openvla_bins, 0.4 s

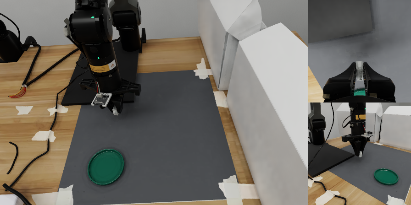R -99 13 512, 7 69 73, 98 11 -19, 12. Camera 446, -8 -63 -77

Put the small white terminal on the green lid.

123 160 93 127 128 128 5
